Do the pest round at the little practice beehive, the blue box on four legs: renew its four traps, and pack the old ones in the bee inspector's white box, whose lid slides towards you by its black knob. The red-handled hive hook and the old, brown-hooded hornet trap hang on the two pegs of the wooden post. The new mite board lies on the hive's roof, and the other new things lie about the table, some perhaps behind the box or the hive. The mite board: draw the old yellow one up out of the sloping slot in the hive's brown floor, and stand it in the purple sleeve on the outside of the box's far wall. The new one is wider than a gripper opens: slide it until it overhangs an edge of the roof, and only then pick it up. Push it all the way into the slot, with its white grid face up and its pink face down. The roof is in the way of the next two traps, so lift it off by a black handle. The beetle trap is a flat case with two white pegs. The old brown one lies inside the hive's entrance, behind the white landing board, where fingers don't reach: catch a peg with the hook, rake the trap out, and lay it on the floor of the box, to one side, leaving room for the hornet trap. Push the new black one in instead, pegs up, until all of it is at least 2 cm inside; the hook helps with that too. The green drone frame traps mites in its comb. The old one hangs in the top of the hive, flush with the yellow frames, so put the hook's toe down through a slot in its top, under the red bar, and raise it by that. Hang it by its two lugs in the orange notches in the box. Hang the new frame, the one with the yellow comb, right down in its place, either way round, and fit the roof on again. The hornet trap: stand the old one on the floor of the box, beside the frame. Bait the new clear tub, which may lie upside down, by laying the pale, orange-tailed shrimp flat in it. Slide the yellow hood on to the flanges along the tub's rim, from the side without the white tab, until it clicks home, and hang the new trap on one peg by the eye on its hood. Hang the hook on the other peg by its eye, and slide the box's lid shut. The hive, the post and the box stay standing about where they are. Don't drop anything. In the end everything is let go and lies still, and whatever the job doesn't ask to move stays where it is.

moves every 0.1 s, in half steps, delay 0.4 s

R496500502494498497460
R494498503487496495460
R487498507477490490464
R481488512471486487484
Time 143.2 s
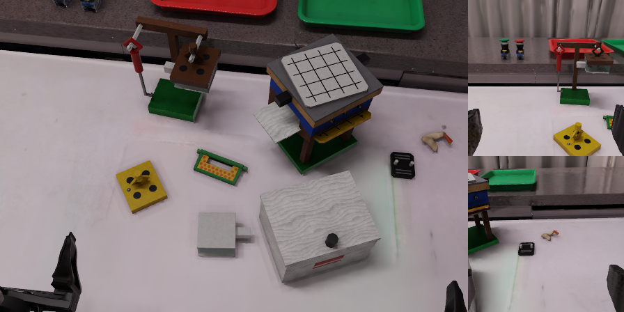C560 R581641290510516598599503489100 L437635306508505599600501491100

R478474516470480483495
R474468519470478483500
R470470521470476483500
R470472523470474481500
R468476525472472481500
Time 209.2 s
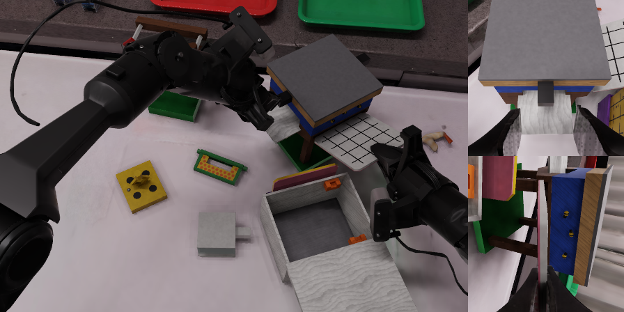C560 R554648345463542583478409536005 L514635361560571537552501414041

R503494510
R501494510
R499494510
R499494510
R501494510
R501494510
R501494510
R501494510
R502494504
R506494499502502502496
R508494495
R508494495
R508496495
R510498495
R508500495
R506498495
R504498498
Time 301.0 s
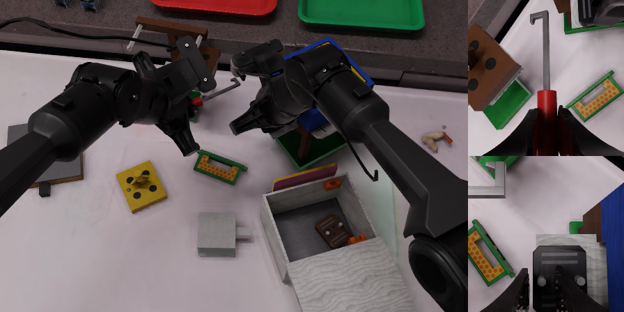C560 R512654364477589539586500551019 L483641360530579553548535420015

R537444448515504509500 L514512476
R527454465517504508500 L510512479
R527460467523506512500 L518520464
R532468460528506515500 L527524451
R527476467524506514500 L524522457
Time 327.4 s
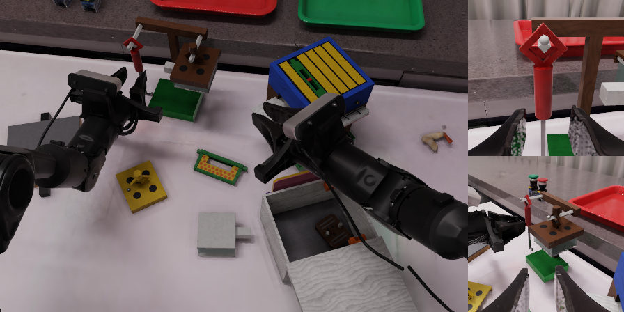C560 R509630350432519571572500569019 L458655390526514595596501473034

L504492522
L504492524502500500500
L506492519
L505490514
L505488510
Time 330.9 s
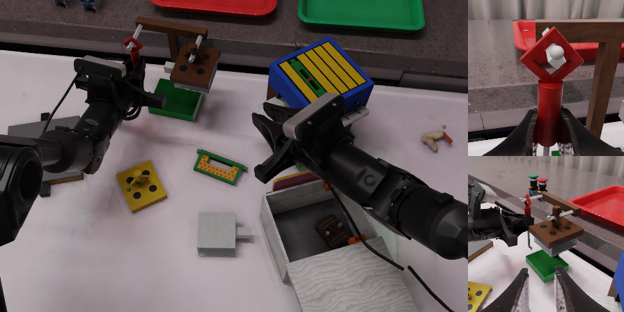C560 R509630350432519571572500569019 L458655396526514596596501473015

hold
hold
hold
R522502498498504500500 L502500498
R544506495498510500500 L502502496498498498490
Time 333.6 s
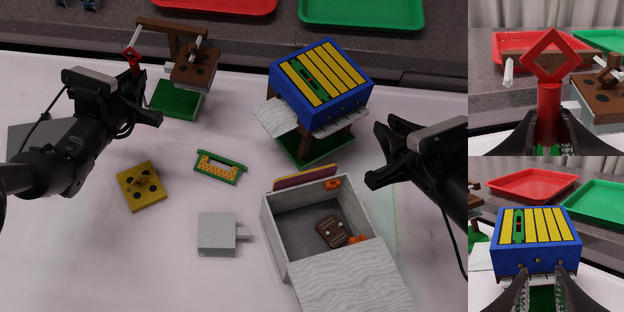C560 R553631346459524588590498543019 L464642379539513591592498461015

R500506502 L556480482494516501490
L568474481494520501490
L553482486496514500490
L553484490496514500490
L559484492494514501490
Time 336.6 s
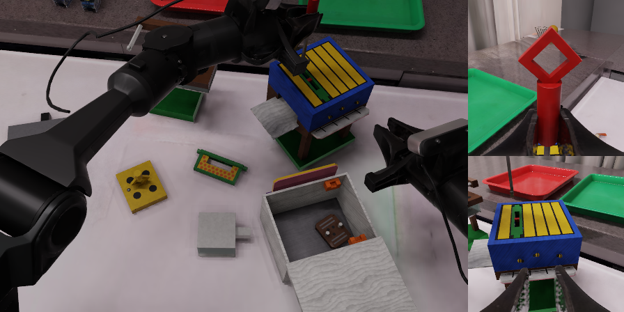C560 R553633346459525588591501542019 L531613379585513550551501414014

L492520519492488499490
L490518519492488499490
L490518517492488499490
L490518517492488499490
L495520513494492499490
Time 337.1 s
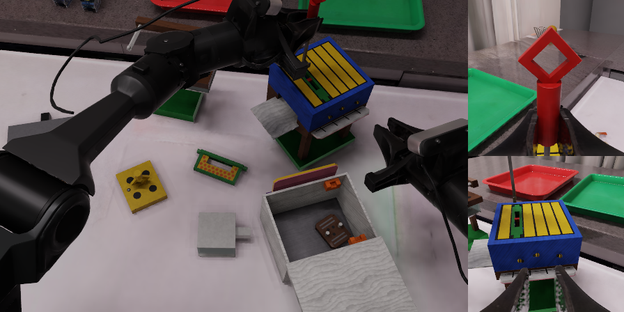C560 R553633346459525588591501542019 L531615379586513550550501413014

L500518504496498500490
L506516495498504500490
L505510493
L505504493
L503502494
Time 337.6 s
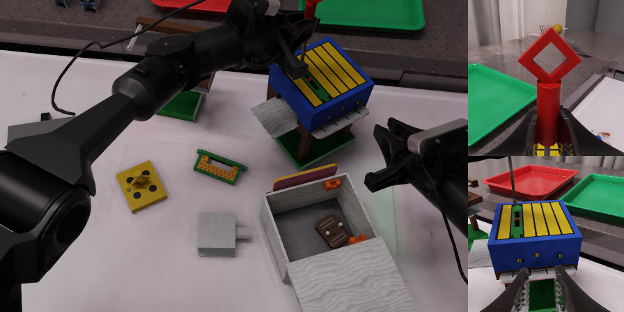C560 R553633346459525588591501542019 L530617380584514552553498415014

L502500496
L502500496
L502498496
L502498496
hold
hold
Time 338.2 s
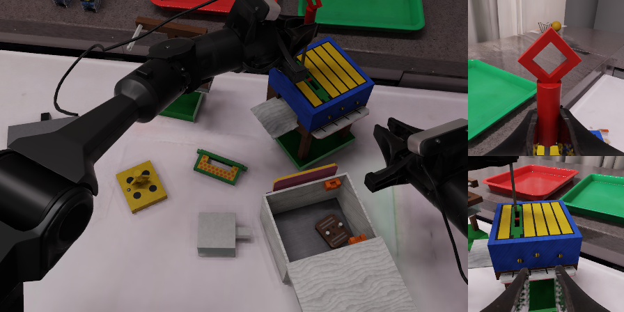C560 R553633346459525588591501542019 L531619380585514551552498415014

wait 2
L500504502
L502510504498500500490
L502508502
L502508502
L500504502
hold
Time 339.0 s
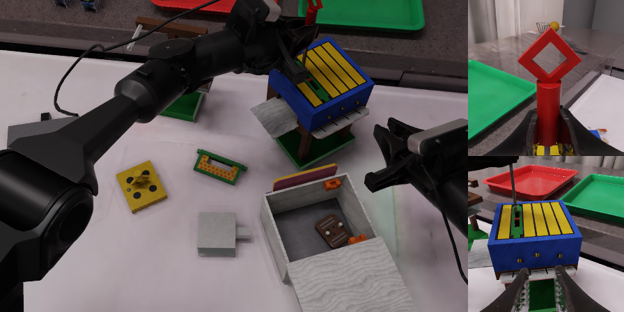C560 R553633346459525588591501542019 L531619379585514551551498414015

hold
hold
hold
hold
hold
hold
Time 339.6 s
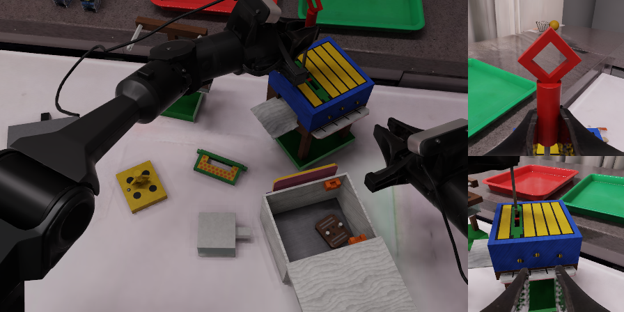C560 R553633346459525588591501542019 L531620379585515550551497414015

L500504502
L500510504498500502490
L502510504
L500504502
hold
L500494500
L500494502
L500494502
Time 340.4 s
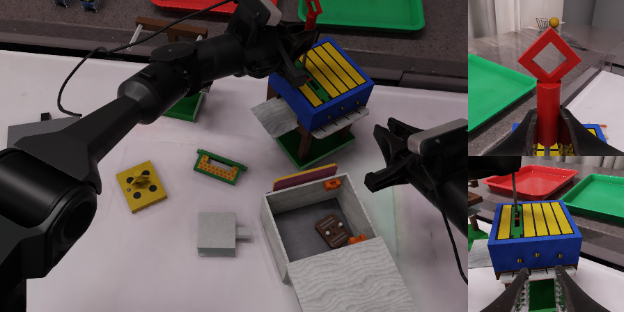C560 R553633346459525588591501542019 L531622380585516550551496414015

L500494502
hold
hold
hold
hold
L500508502
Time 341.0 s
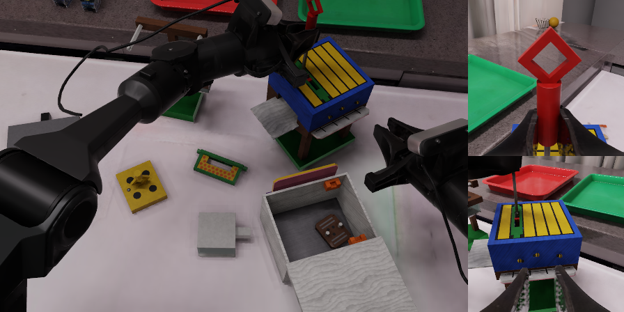C560 R553633346459525588591501542019 L531621380585516550551497414014

L500514502498500500490
L500516502
L500516498500500500490
L502514496504502498490
L499516494506502499490
L501518492506502499490
L501516494
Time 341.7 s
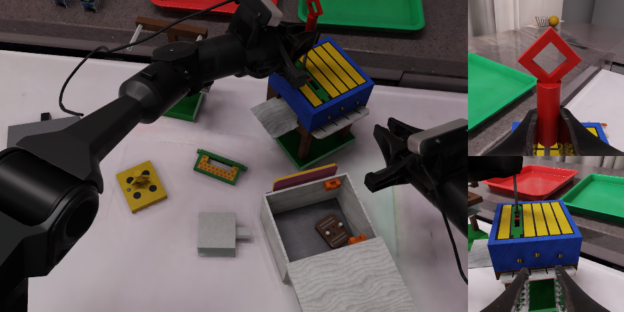C560 R553633346459525588591501542019 L531623380585516550551497414014

L501510494
L503506494
L503506492
L503506492
L503506492
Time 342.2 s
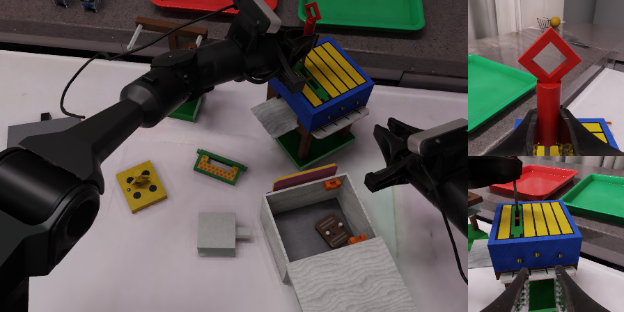C560 R553633346459525588591501542019 L531624380585515551552500414014

L503504494
L502502496
hold
hold
hold
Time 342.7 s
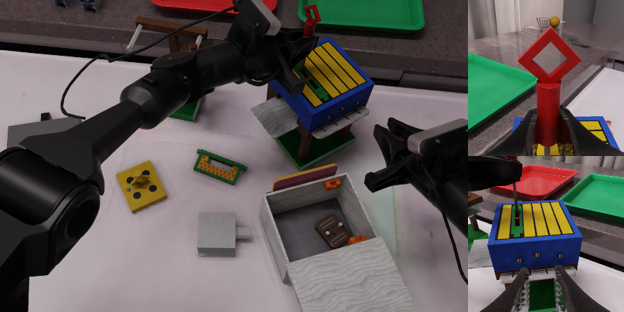C560 R553633346459525588591501542019 L531625380585515550551500414014

hold
L503500494500502500490
L507500487
L510500483
L512496481502502500490
L509496485
L505496489
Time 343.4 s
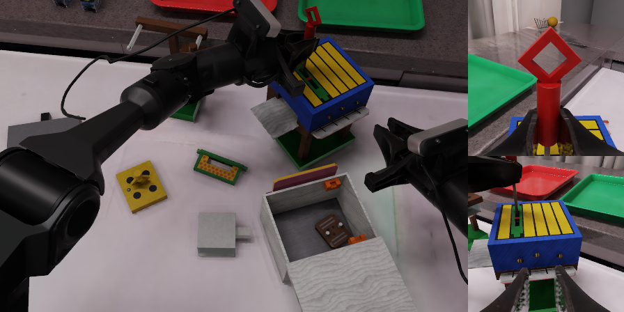C560 R553633346459525588591501542019 L532626379586515549550499413014

L500488496
L500482498
L498472498
L496462500
L496446500
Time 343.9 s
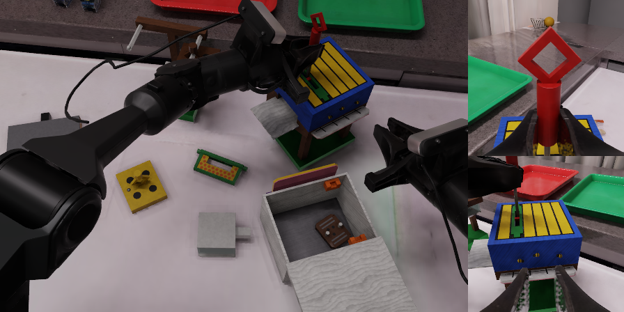C560 R553633346459525588591501542019 L533626377586514549549500413014

L494432503
L494424503
L494424501
L492426501
L490428505502494500490
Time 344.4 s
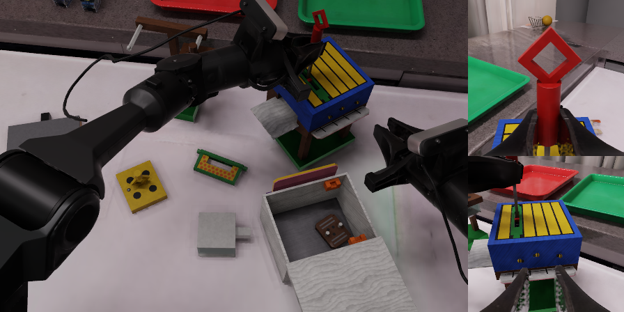C560 R553633346459525588591501542019 L534622376587516548548499412014

L489446507502492500490
L489462511502492500490
L487474513504492500490
L487476513504490500490
L489478513504492500490
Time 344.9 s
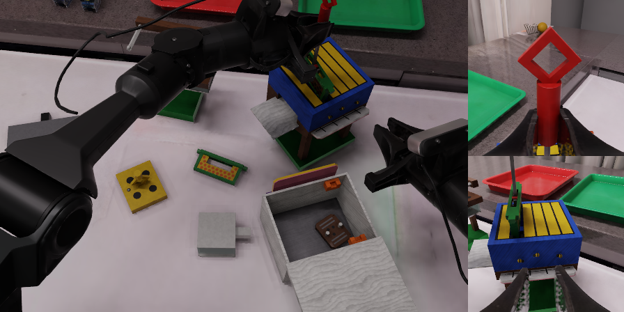C560 R553633346459525588591501542019 L534612375588515545546498411014

L489478513504492500490
L489480511504492500490
L493486509502494500490
L496492504
hold
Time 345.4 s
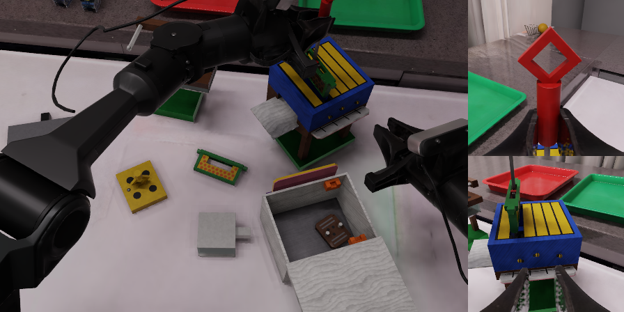C560 R553633346459525588591501542019 L534611375587515546547499412015

hold
hold
hold
hold
hold
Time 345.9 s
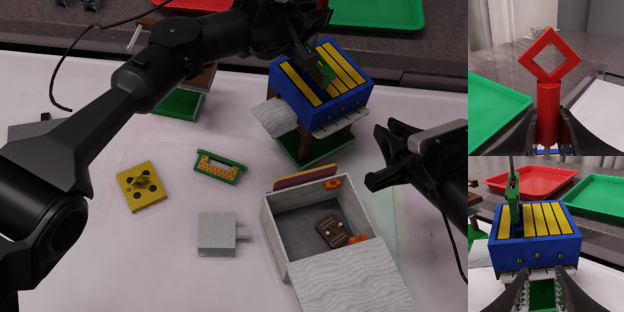C560 R553633346459525588591501542019 L533609376586515549549500413015

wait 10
R503500494501502494500 L500488498
R505502487501506490500 L500476498
R509504471498512480500 L506466477500502500490
R514504458495516472500 L512462459500506500490
R519506448491518467500 L519474436500510500490
R520510442486516465500 L526492417498514500490
R517510452487512471500 L521512431496512502490
R517512450481508476500 L521526431496512502490
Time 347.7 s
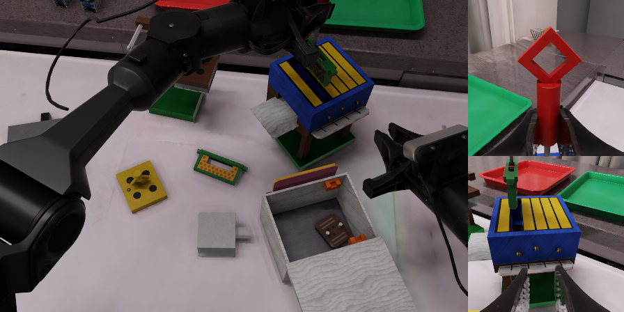C560 R554634343465528589592493538019 L533603374587514548548501413015

R517512446478504478500 L521534429496514502490
R515512448480502482500 L521534433496514500490
R516512444478500486500 L523540429496514500490
R518510440477498488500 L524548425496514498490
R516510444477496490500 L521548433498514500490
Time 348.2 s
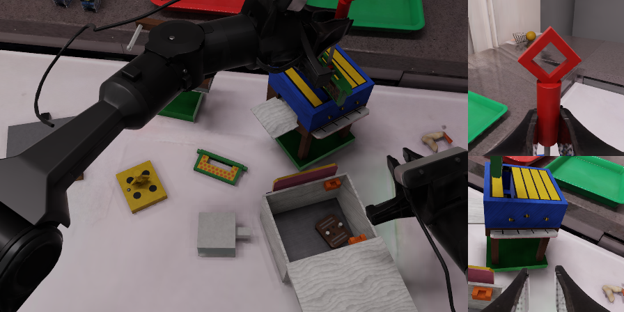C560 R557635332479542588593480532019 L537601359590514541542500409015

R514514438474492497500 L523554433498514498490
R511514431472488503500 L525558431498514498490
R508510443479488506500 L522552441498512498490
R502512439481488512500 L526556439500512498490
R501516432482488518500 L528560437500512498490
